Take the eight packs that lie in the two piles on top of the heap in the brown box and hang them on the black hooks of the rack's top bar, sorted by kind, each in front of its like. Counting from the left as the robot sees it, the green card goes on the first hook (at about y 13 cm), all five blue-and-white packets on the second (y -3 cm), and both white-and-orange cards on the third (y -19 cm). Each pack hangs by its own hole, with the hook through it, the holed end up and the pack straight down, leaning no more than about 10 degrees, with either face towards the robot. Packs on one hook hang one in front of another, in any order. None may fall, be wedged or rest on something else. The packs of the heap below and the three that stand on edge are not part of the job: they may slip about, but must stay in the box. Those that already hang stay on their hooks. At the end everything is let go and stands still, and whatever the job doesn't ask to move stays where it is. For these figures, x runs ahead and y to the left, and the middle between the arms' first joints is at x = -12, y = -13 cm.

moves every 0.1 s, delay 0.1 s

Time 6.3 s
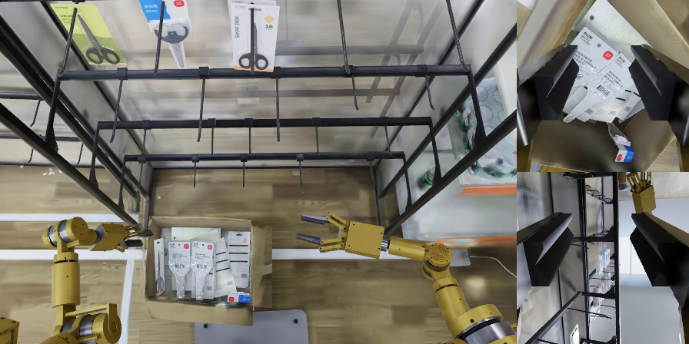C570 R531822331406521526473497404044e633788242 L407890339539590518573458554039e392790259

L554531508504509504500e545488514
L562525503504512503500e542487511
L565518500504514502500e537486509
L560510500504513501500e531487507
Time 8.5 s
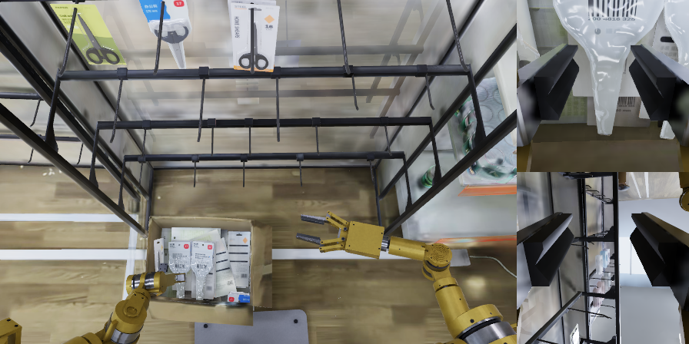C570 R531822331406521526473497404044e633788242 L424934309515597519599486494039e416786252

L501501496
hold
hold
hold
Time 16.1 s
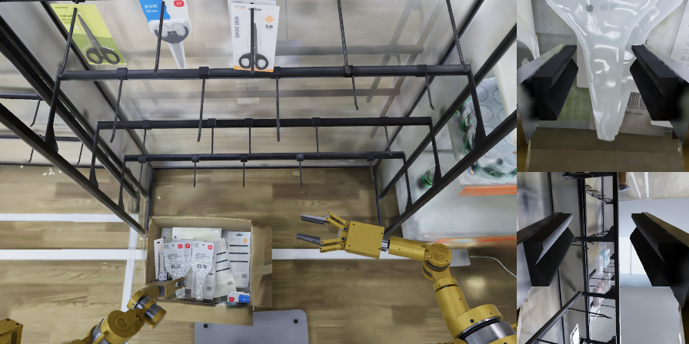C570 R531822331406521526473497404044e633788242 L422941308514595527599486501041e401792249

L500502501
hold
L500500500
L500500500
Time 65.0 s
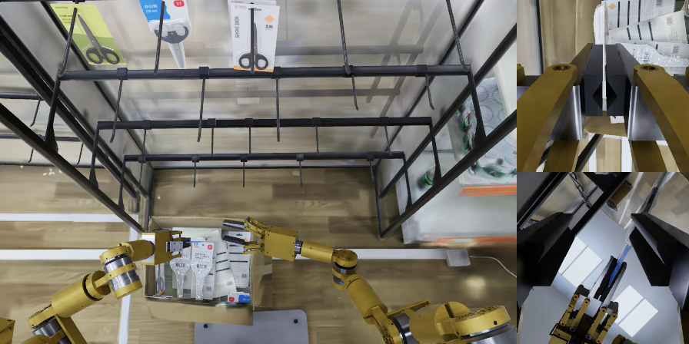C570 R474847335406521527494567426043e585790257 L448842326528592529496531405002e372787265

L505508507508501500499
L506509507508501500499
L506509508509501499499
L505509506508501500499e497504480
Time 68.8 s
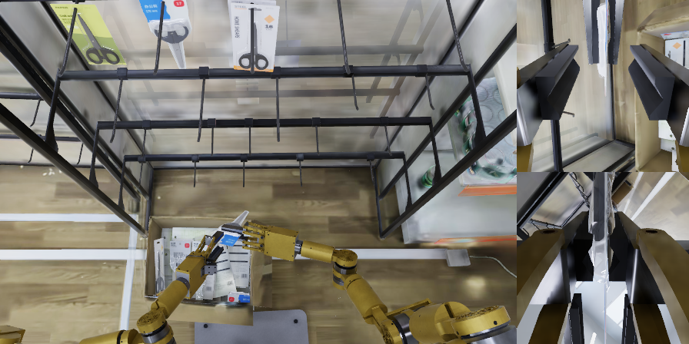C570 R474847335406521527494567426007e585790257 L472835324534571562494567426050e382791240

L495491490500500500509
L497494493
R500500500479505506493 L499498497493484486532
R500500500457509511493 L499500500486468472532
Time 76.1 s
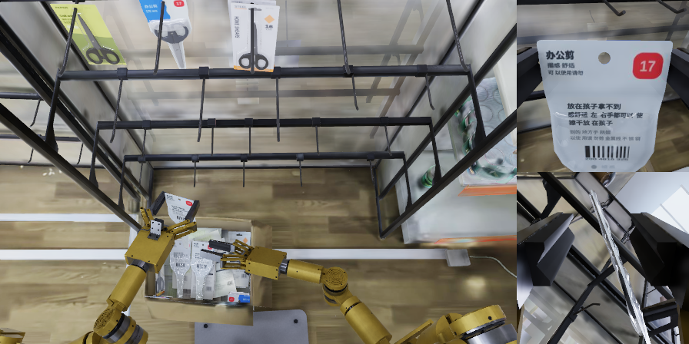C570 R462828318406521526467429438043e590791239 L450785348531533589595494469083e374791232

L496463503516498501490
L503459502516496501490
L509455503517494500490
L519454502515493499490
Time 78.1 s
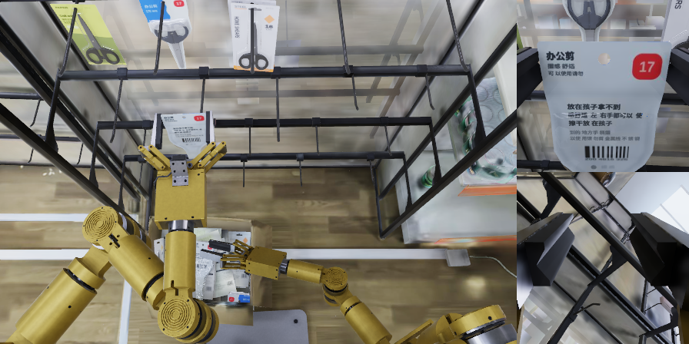C570 R462828318406521526467429438043e590791239 L466687359496514599600501504083e429707305

L486442500499500499490
L486444500498499499490e489444496
L486443500499499499490e485443493
L489462500
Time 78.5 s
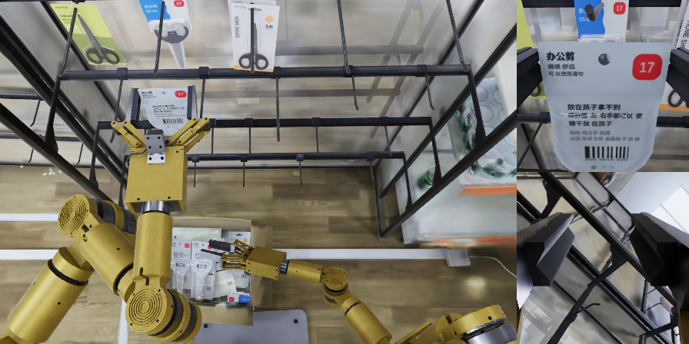C570 R462828318406521526467429438043e590791239 L461665360496518598600501504083e426689305

L495486499
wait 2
L500500501
L499501502
L499502502
L500501502e488488502
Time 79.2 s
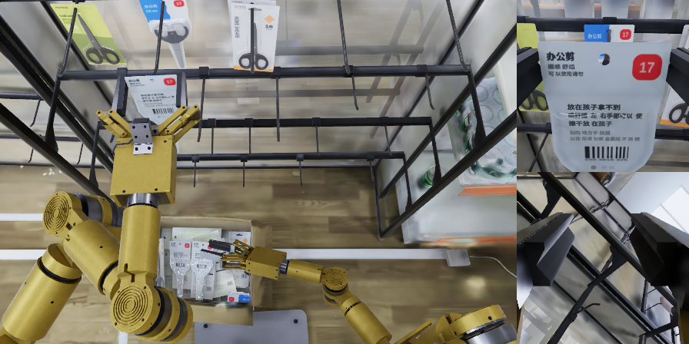C570 R462828318406521526467429438043e590791239 L460662360496517598600500504083e423681305

L500501503e486484502
L496497503
L498499502
L500501502e491490500
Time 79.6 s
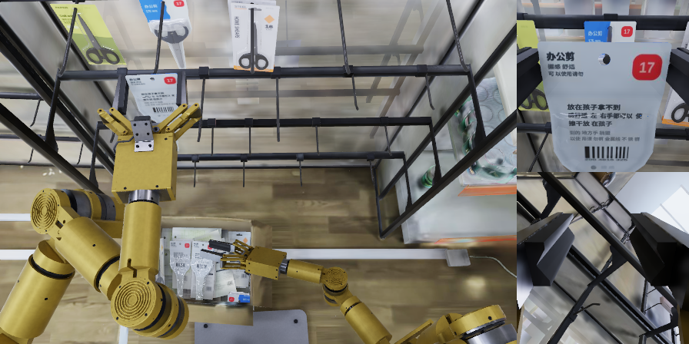C570 R462828318406521526467429438043e590791239 L460662361495517598600500505083e420679305

L500501502e488487500
L497497502
L499499502
L500501502
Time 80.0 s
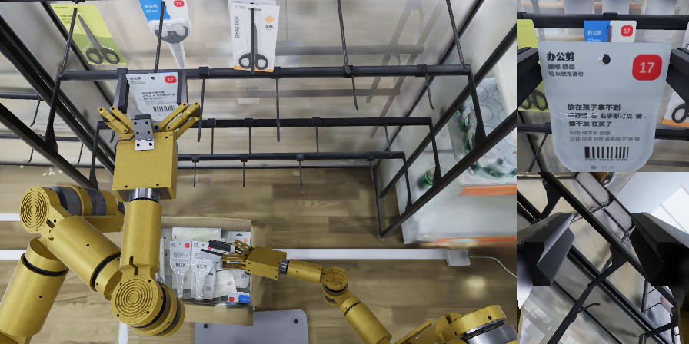C570 R462828318406521526467429438043e590791239 L460663362495517598600500505083e417675305

L500501502e489487499
L500501502e487484498
L497496502
L499499502
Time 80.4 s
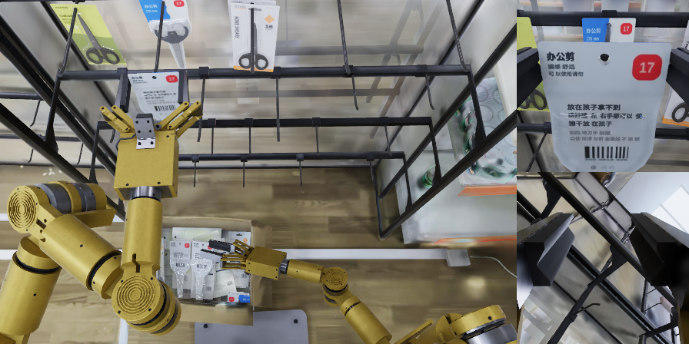C570 R462828318406521526467429438043e590791239 L460663363495517598600500505083e414672305

L500501502
L500501502e490489498
L500501502e489486497
L497497502
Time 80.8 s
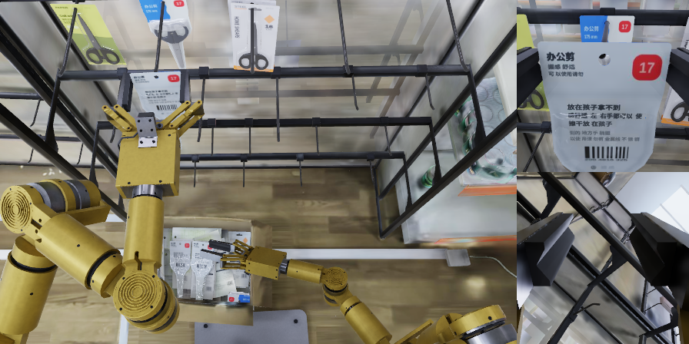C570 R462828318406521526467429438043e590791239 L460664364496518598600500504083e412671305

L499499502
L500500503
L500501503e492491498
L499501502e491489497
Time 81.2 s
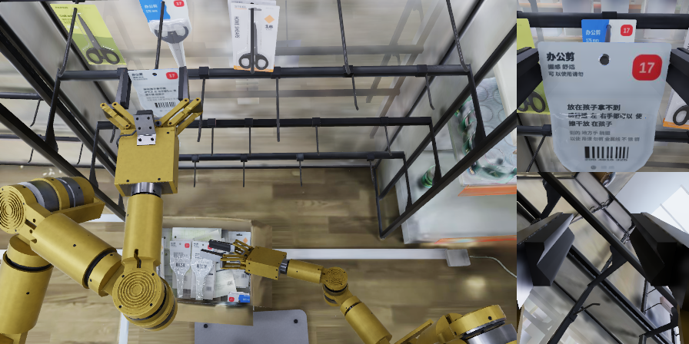C570 R462828318406521526467429438043e590791239 L460664365496517598600500504083e411669304

L497498502
L499500502
L500501502
L500501502e495494498
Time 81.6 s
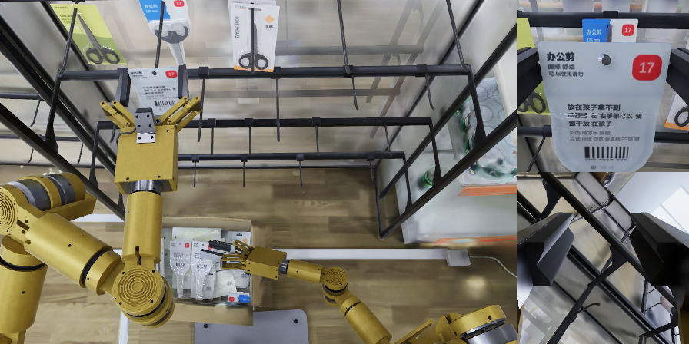C570 R462828318406521526467429438043e590791239 L460664365495517598600500505083e408666304

L500501502e494492497
L499499503
L500499503
L500500502
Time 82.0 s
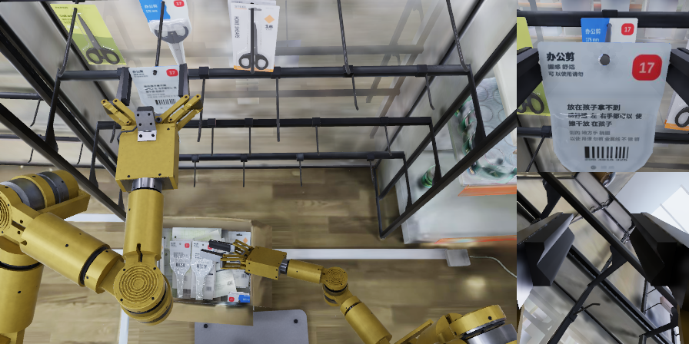C570 R462828318406521526467429438043e590791239 L460665367496517598600500504083e407665304

L500501502
L500501502
L499501502e495495499
L499501502e495495498
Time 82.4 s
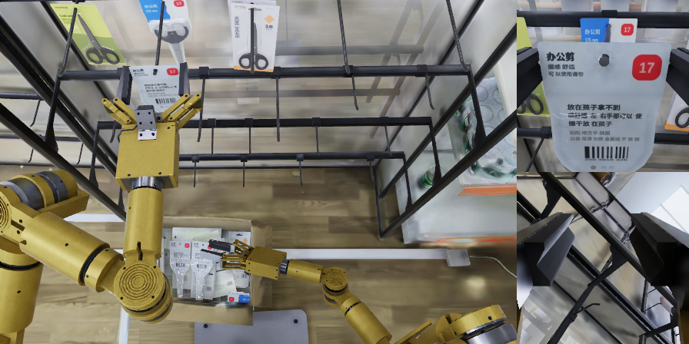C570 R462828318406521526467429438043e590791239 L460665368496517598600500504083e407665304

L499499503
L500501502
L500501502
L500501502
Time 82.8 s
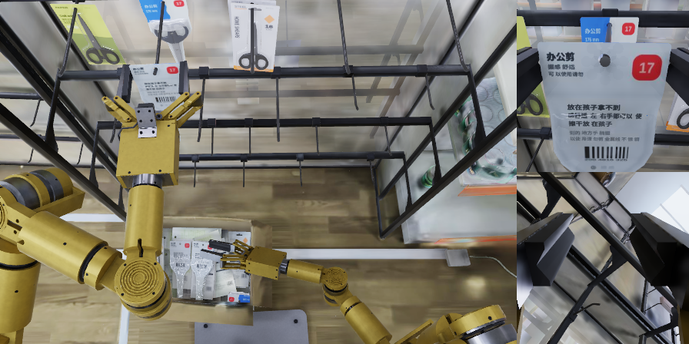C570 R462828318406521526467429438043e590791239 L460665368496517598600500504083e406664303

hold
hold
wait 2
L500500500500500500514
L500500501500500500508
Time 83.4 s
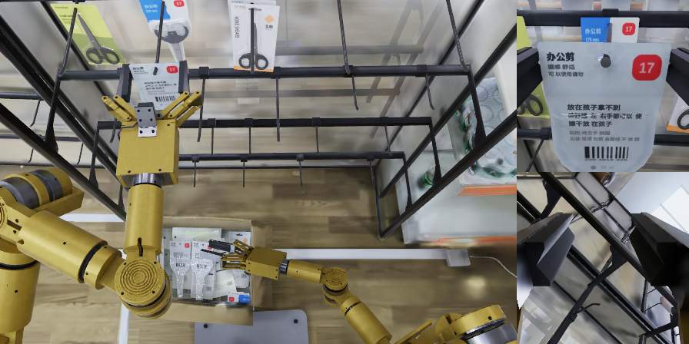C570 R462828318406521526467429438043e590791239 L460665368495517598600500505084e406664303

L500500500500500500507
hold
hold
hold
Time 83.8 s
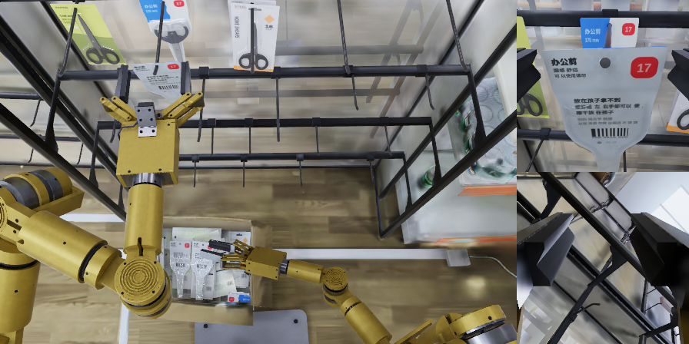C570 R462828318406521526467429438043e590791239 L460665368496517598600500504089e406664303

hold
L500499494502500500500
L501499488504500500500
L503499486505501500500
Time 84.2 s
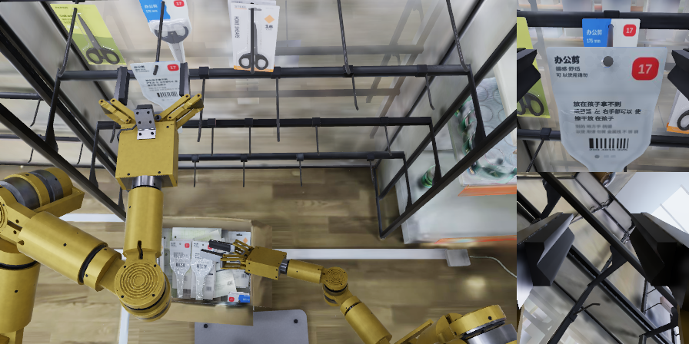C570 R462828318406521526467429438043e590791239 L459665365495513599600499505089e407664303

L503500486505501500500
L502500486506501501500
L503500486506500501500
L503500488504500500500e504493493
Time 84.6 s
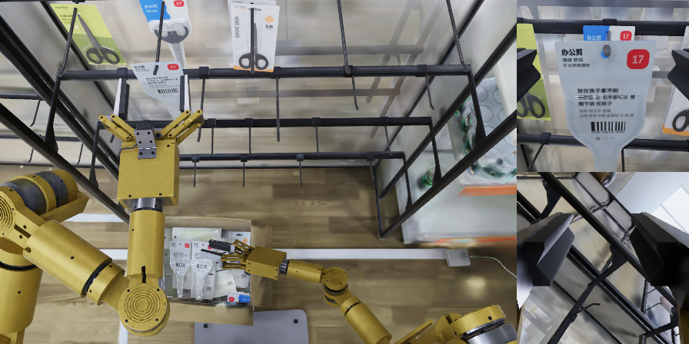C570 R462828318406521526467429438043e590791239 L460664360496506600600499504089e408664303

L502500494502501500460e499490493
L500497498501500501460
L499499501500500500460
L500499501500500500474
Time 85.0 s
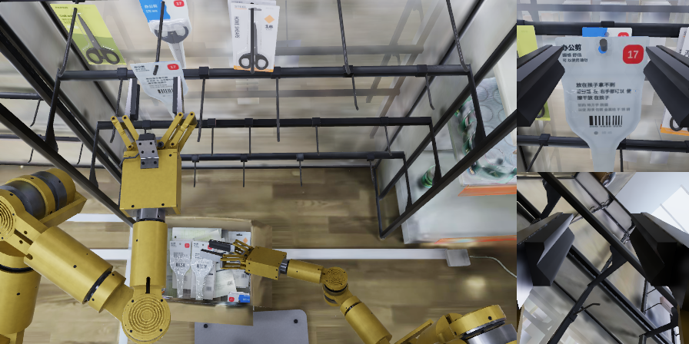C570 R462828318406521526467429438043e590791239 L461665359496504600600499504043e409663301

L500500501500500500491
L500500501e496492496
L499500506e494492497
L498497509
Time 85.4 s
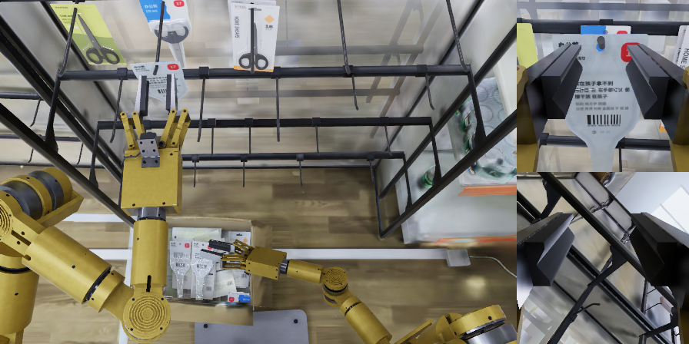C570 R462828318406521526467429438043e590791239 L461665360497504600600499503034e407662301

L499501511
L499502512
L499502512
L499502512
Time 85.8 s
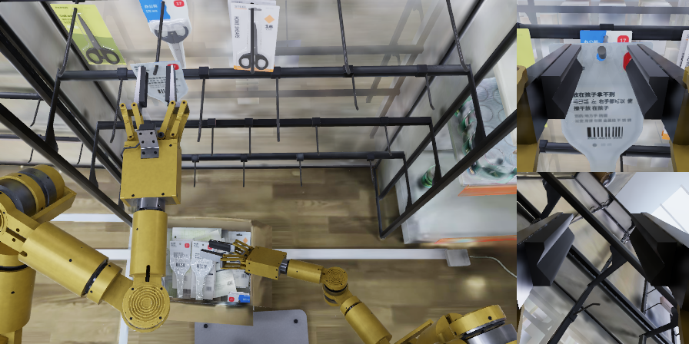C570 R462828318406521526467429438043e590791239 L461664365497504600600499503034e405662302

L499501513
L498502515
L498502511
L498503511
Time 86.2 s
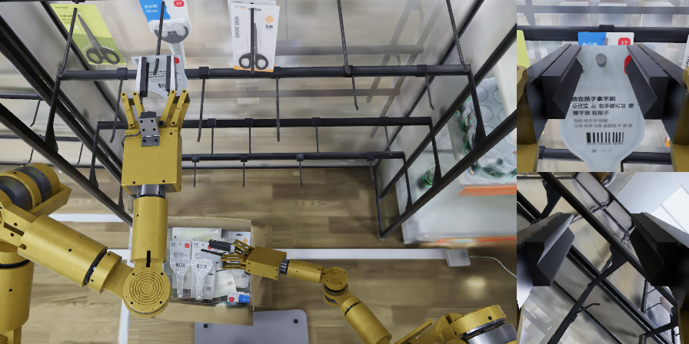C570 R462828318406521526467429438043e590791239 L460665369497504600600499503034e403663303

L499502513
L499502510
L499502510
L499502514
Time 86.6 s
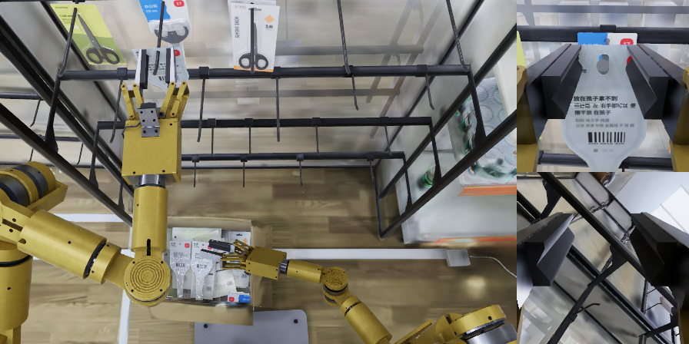C570 R462828318406521526467429438043e590791239 L460665373497504600600499503034e402664304

L499503511
L498503511
L499502513
L499502510
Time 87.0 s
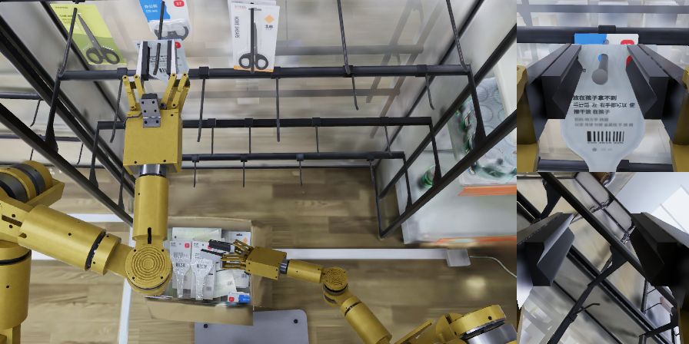C570 R462828318406521526467429438043e590791239 L460665378497504600600500503034e401665305

L500502498e502504502
L501501490
L503502487
L503502486
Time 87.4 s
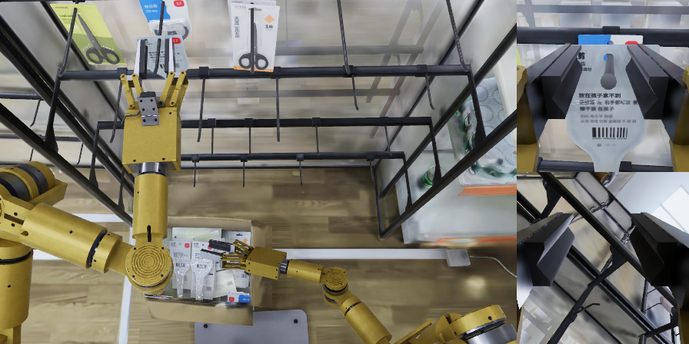C570 R462828318406521526467429438043e590791239 L459666375496504600600499504034e402665306

L503502486
L503501486
L502500490
L503498490
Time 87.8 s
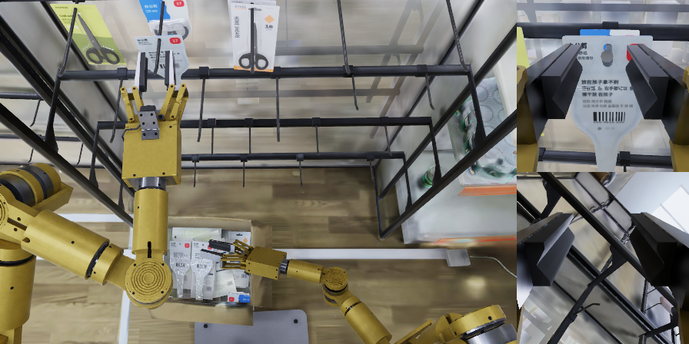C570 R462828318406521526467429438043e590791239 L460666370496504600600499504034e404664304

L502496488
L503495486
L503495487
L503495488
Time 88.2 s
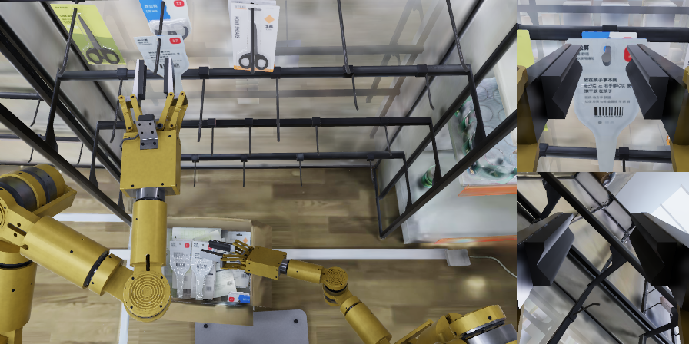C570 R462828318406521526467429438043e590791239 L460664365496504600600499504034e405663303

L502496489
L502497491
L503487480
L503478468
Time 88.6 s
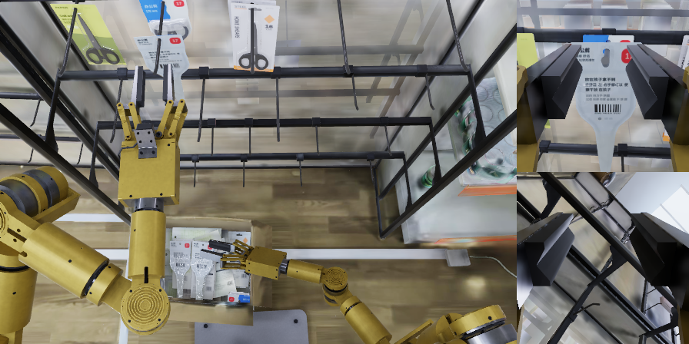C570 R462828318406521526467429438043e590791239 L460661359496504600600499504034e407660300

L504483477
L503494493
hold
hold
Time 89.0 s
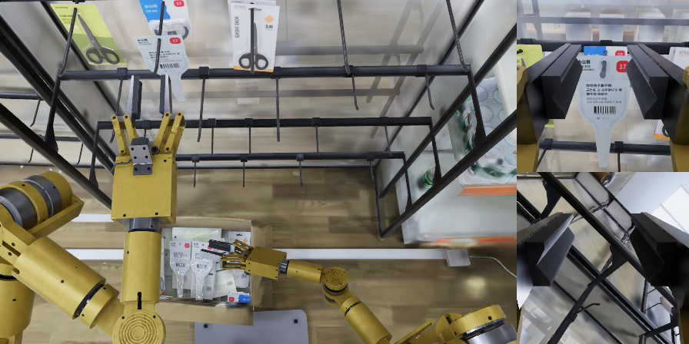C570 R462828318406521526467429438043e591791239 L461656353497504600600499503034e409657296

R508503503502500499500e505501500
R532510510507500497500e519503500
R562517519513499495500e536504501
R587518525519498493500e550504503
R600510528524496491500e559501504
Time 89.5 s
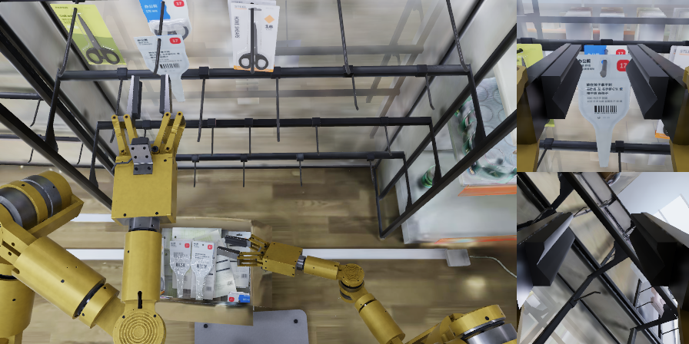C570 R484832323406521528465444425043e603792239 L461656354497504600600499503034e409657296

R603499525528495491500e563496505
R597486520530493491500e562492506
R581480512527492492500e555489507
R560479508522493493500e543489506
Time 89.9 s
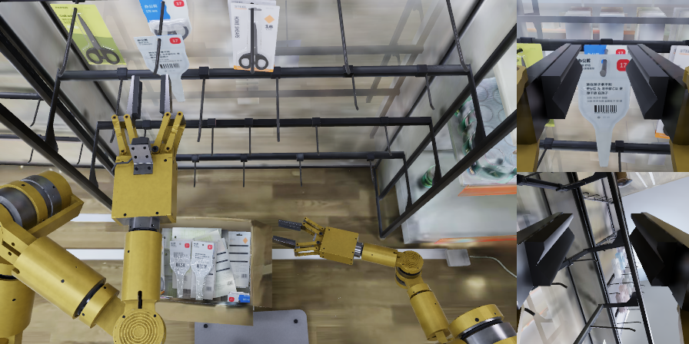C570 R522826331406520528469485406043e624790241 L461657354497504600600499503034e409657296

R536486503513496496500e527492503
R515495500506498498500e512496501
R503501499
R500500500
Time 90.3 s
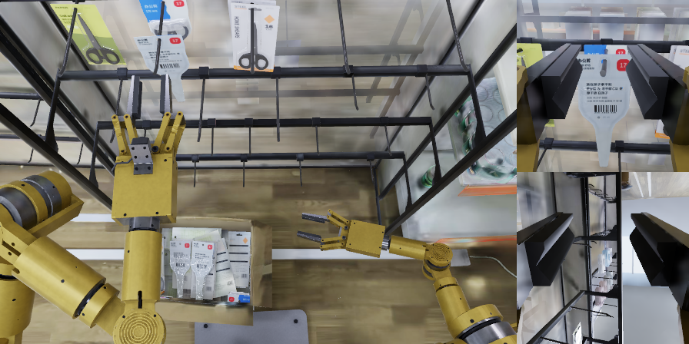C570 R532822332406520527472497404043e633788242 L461657354497504600600499503034e409657296

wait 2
L503504501499501501500e501502501
L511516504496504504500e502508507
L520532507491507507500e502517513
L529549508487511510500e502526520
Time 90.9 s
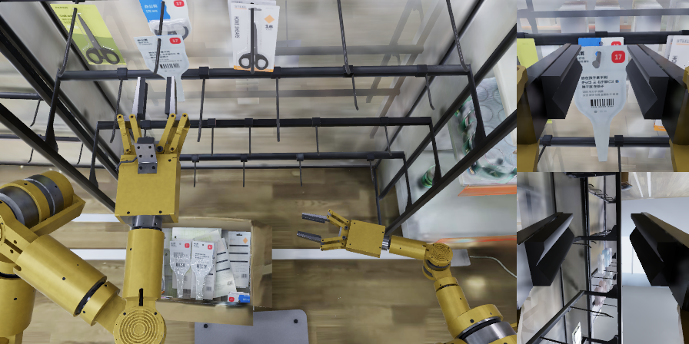C570 R532822332406520527472498404043e633788242 L465663355501510599600506498034e409661299

L536562506484516512500e501535524
L541572503482519513500e500543527
L543577497482521512500e500550526
L544579489482524512500e500557525
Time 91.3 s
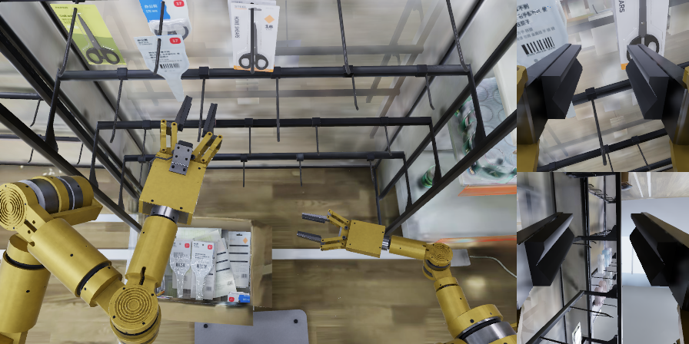C570 R532822332406520527472498404043e633788242 L484694355526538589590523463034e410680309

L544578482482525510500e499561522
L541573477483525507500e498564517
L537566474485525504500e496566512
L532557472487524502500e495565507
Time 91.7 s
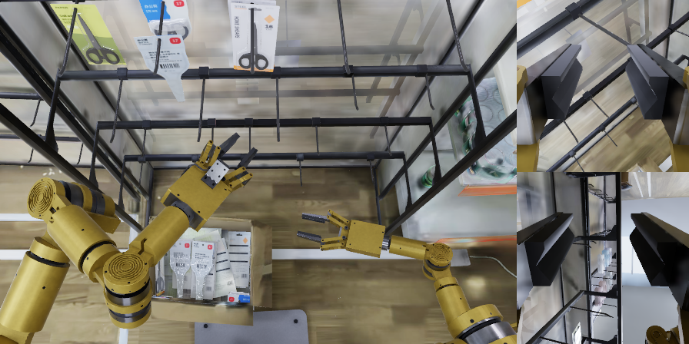C570 R532822332406520527472498404043e633788242 L500719346548557567570522432034e410701315

L527548473490521500500e495561502
L522539475491518498500e495556498
L517532479493515497500e494550495
L513523484495512496500e495541494
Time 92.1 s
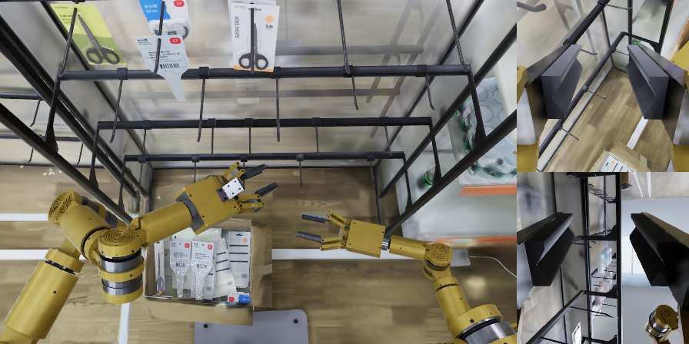C570 R532822332406520527472498404043e633788242 L510735335564563544547512413034e408722316

L508517489496508497500e496530494
L504510494497504498500e498517496
L501504497e499507498
hold
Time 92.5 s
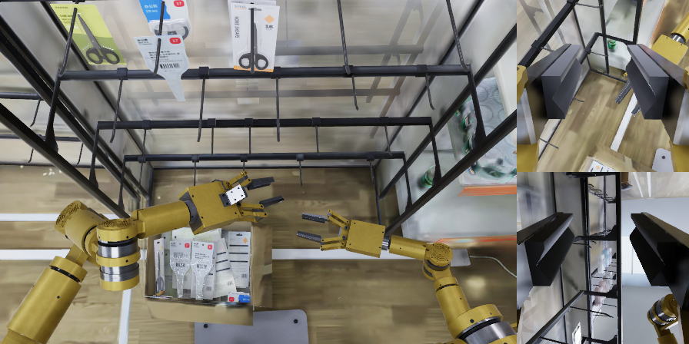C570 R532822332406520527472498404043e633788242 L512739332569563536540508409034e407732314

hold
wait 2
L499503501e499502500
L497512505500501501500e495510498
L492525510498501502500e491520496
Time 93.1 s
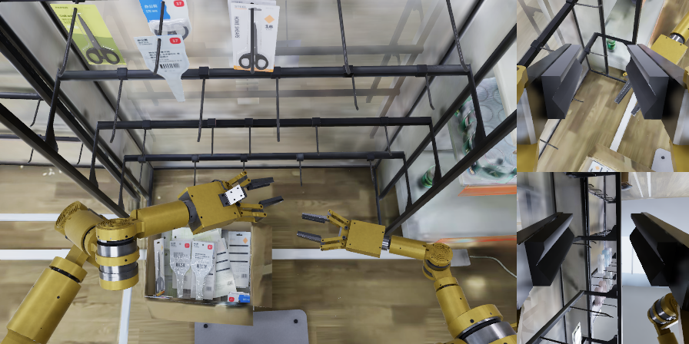C570 R532822332406520527472498404043e633788242 L511741333569563535539508408034e405735313

L487539514497501503500e486530492
L482553517496501504500e480539488
L475567517495502505500e475546483
L468580515495502506500e470551476
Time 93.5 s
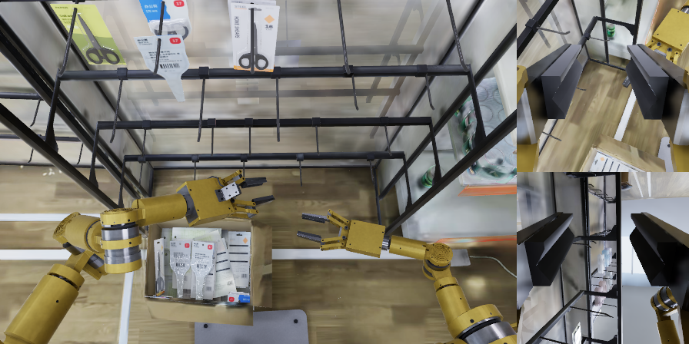C570 R532822332406520527472498404043e633788242 L505760339567567531535508407034e398749308

L461592511495502507500e466554469
L453603504495502509500e463553461
L445610495495503511500e461550455
L438614483495504512500e459546449
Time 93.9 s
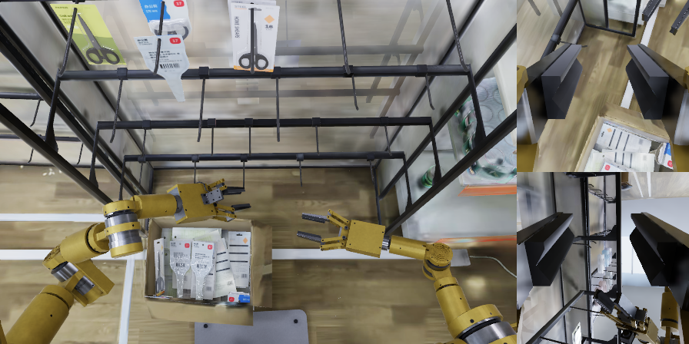C570 R532822332406520527472498404043e633788242 L484805341559577524527509404034e381771292

L430616472494505513500e457540443
L424614460494507514500e456532440
L420608450494507514500e456524438
L418600441495509514500e457516439
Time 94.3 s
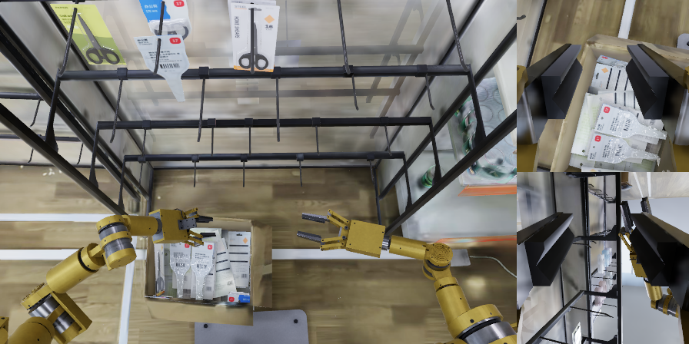C570 R532822332406520527472498404043e633788242 L454848326545588513513508401034e364782270

L418589436495510514500e460509442
L421576434494510513500e464503447
L428562435494510512500e469498453
L435549441495509510500e473495460
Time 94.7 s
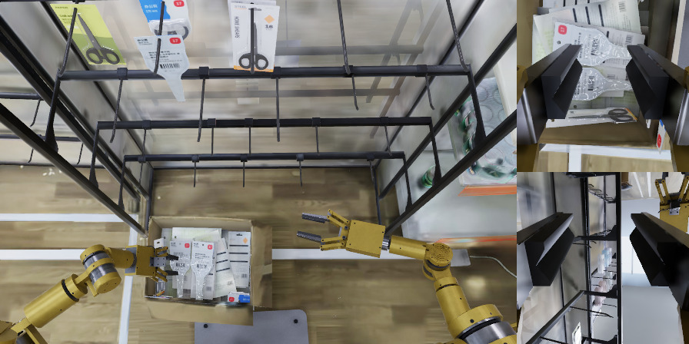C570 R532822332406520527472498404043e633788242 L427875305532595503498504400034e351785252

L446537450496508508500e477493467
L460526461497506506500e484494477
L476514476498504503500e491496487
L490506490e496498495
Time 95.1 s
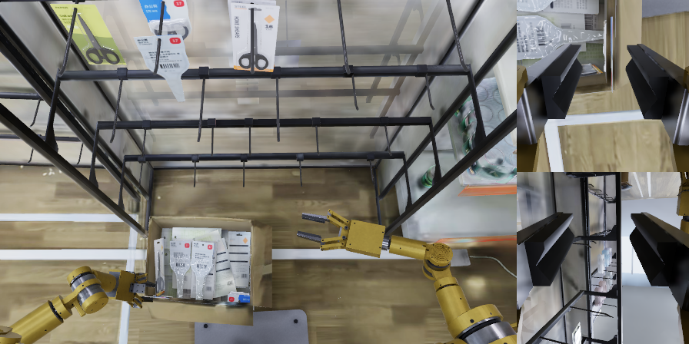C570 R532822332406520527472498404043e633788242 L410886290524597497488500401034e344783242

L497502498
hold
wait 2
L501506499
L503511499499499501500
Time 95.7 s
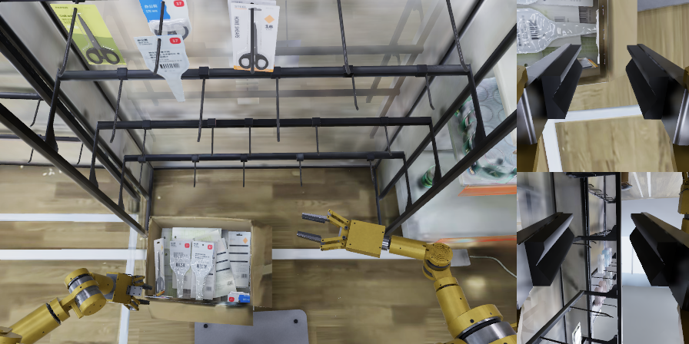C570 R532822332406520527472498404043e633788242 L409887290524597498488500401034e344783241

L504514499
L504514499
L502508500
L502508500
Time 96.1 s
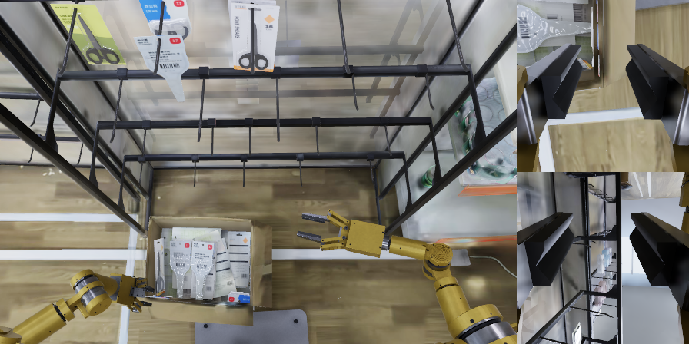C570 R532822332406520527472498404043e633788242 L410892288523597496489498401034e346784241

L503512500500499500500
L504514499
L504514499
L503508500
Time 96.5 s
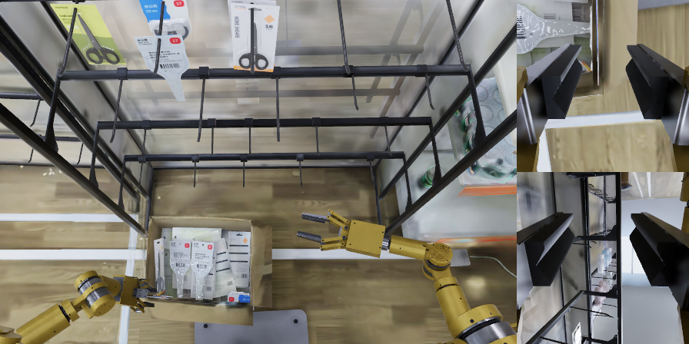C570 R532822332406520527472498404043e633788242 L411897288523597496490498400034e348785241

L503508500499499500486
L503512500500500500486
L502508500500500500491
L502502500500500500480
